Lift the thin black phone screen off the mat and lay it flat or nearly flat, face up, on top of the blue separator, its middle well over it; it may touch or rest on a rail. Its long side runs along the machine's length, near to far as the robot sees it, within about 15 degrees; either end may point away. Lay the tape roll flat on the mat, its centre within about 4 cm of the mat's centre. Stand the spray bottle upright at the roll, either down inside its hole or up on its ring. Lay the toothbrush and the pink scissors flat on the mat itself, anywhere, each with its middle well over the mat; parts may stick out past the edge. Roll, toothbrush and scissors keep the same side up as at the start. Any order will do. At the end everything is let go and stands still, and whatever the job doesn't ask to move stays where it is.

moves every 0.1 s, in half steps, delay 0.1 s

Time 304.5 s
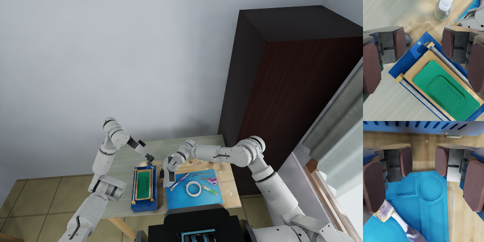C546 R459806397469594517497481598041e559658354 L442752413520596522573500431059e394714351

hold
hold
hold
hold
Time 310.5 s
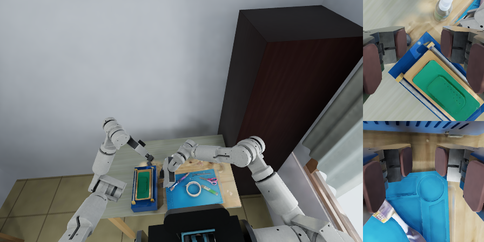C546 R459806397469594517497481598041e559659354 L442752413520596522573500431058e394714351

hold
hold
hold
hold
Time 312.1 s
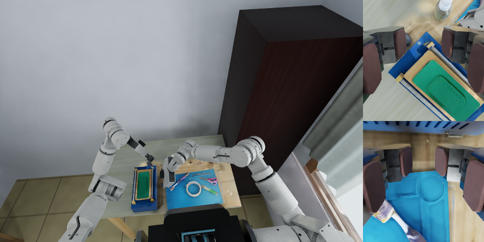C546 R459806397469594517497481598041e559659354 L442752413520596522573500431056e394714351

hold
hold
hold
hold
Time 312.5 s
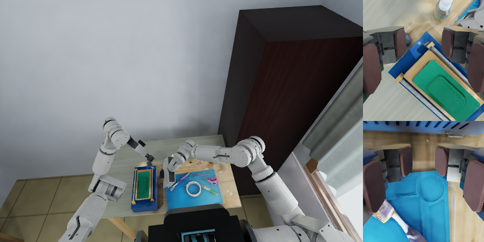C546 R459806397469594517497481598041e559659354 L442752413520596522573500431058e394714351

hold
hold
R500502500
R500504500
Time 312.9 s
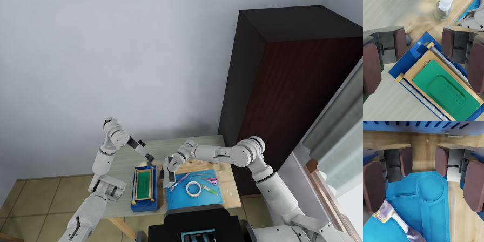C546 R459806397469594517497481598041e559659354 L442752413520596522573500431058e394714351

hold
R500500500
hold
R504492498
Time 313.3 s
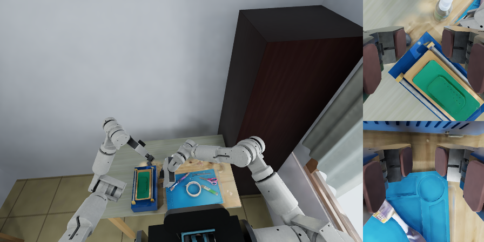C546 R459806397469594517497481598041e559658354 L442752413520596522573500431058e394714351

R508484496
R505478496
R503486499
R499494502
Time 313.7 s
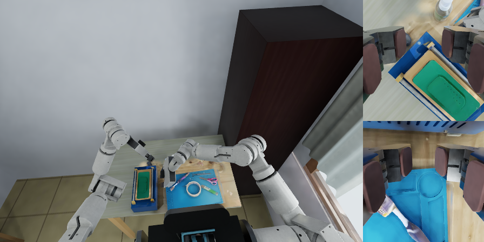C546 R460804397470594518497480598041e559656354 L442752413520596522573500431058e394714351

hold
hold
hold
hold
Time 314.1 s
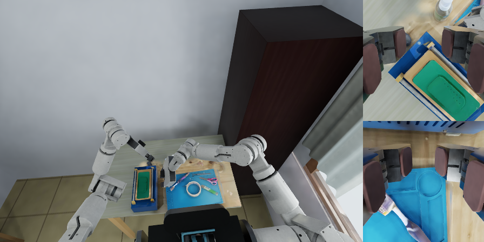C546 R461804397470594518497480598041e560656354 L442752413520596522573500431058e394714351

hold
hold
hold
hold
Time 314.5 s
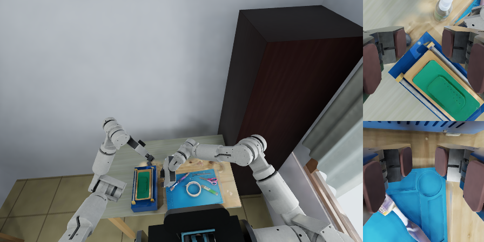C546 R461804397470594518497480598041e560656354 L442752413520596522573500431058e394714351

hold
hold
hold
hold
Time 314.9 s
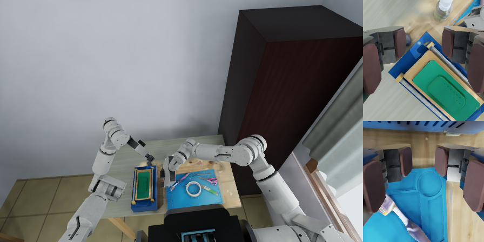C546 R461804397470594518497480598041e560656354 L442752413520596522573500431058e394714351

hold
hold
hold
hold
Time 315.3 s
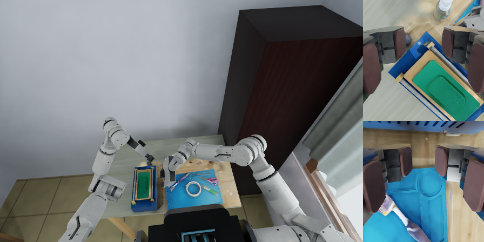C546 R461804397470594518497480598041e560656354 L442752413520596522573500431057e394714351

hold
hold
hold
hold
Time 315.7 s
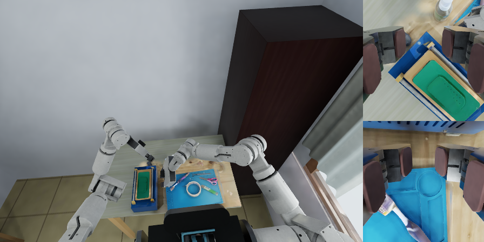C546 R461804397470594518497480598041e560656354 L442752413520596522573500431059e394714351

hold
hold
hold
hold
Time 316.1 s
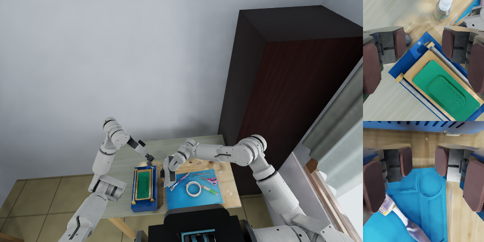C546 R461804397470594518497480598041e560656354 L442752413520596522573500431059e394714351

hold
hold
hold
hold
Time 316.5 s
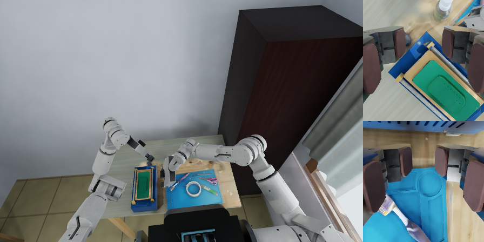C546 R461804397470594518497480598041e560656354 L442752413520596522573500431059e394714351

hold
hold
hold
hold
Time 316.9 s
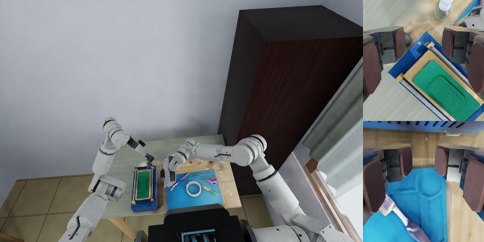C546 R461804397470594518497480598041e560656354 L442752413520596522573500431059e394714351

hold
hold
hold
hold
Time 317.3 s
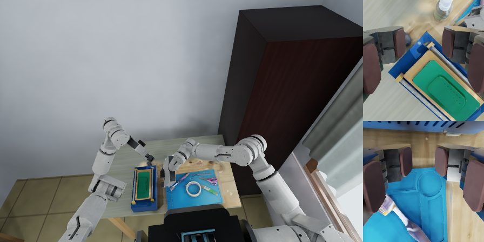C546 R461804397470594518497480598041e560656354 L442752413520596522573500431060e394714351

hold
hold
hold
hold
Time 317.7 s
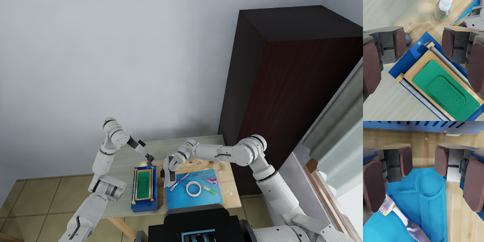C546 R461804397470594518497480598041e560656354 L442752413520596522573500431060e394714351

R496502502
R491504503
R493506503
R498506499
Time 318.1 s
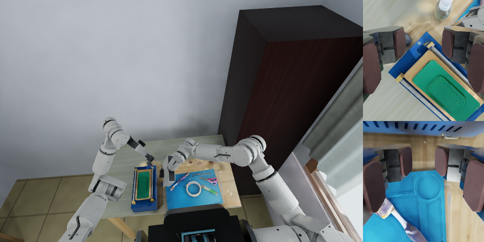C546 R459803397469594518497480598041e559657354 L442752413520596522573500431060e394714351

R503506499
R506504502
R508504503
R508504503
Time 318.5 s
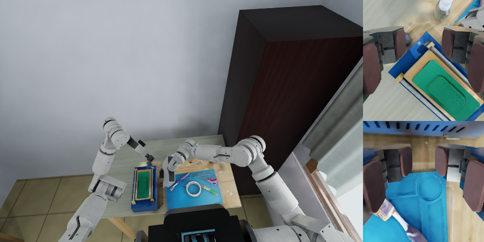C546 R459804397469593518497480598041e559657354 L442752413520596522573500431060e394714351

R508504503
R508504503
R508502503
R508500503
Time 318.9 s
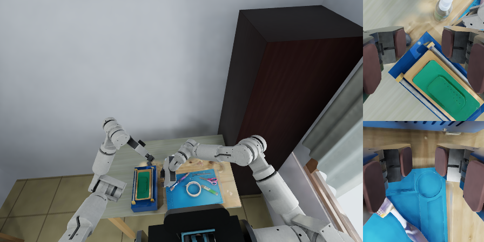C546 R461805398469593518497480598041e560657355 L442752413520596522573500431060e394714351

R508500503
R505500503
R503500502
R504500501
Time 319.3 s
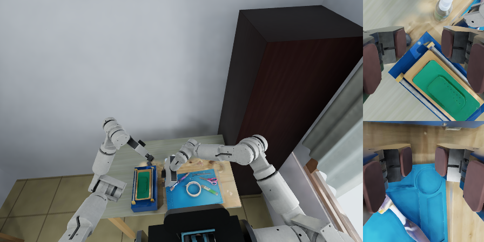C546 R462805398469594517497481598041e561657356 L442752413520596522573500431059e394714351

R506500502
R506500502
R504500501
R503500502
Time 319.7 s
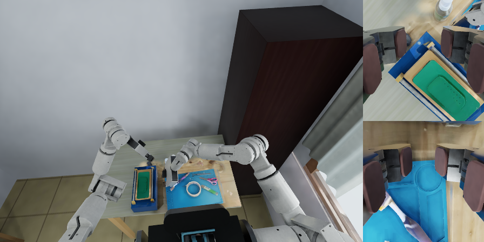C546 R463806398469594517497481598041e562656356 L442752413520596522573500431059e394714351

R503500502
R506500502
R506500502
R503500502
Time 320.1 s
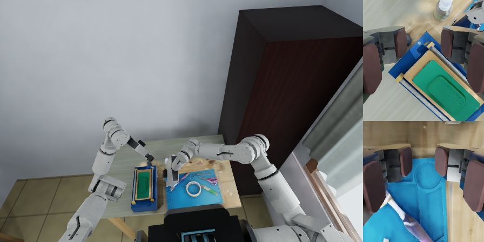C546 R464806398469594517497481598041e563656356 L442752413520596522573500431059e394714351

R503500502
R503500502
hold
hold
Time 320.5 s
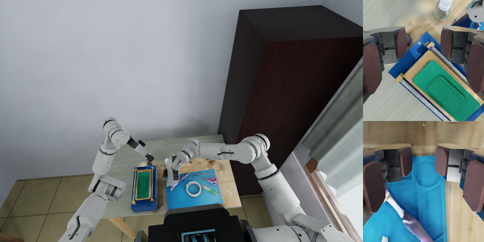C546 R465806399469594517497481598041e563656357 L442752413520596522573500431060e394714351

hold
hold
hold
hold
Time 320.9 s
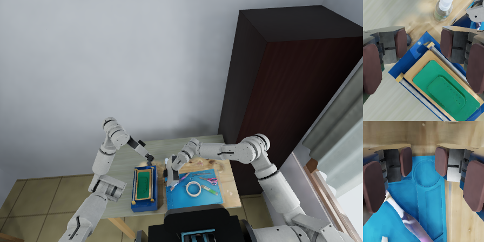C546 R465806399469594517497481598041e563656357 L442752413520596522573500431060e394714351

hold
hold
hold
hold
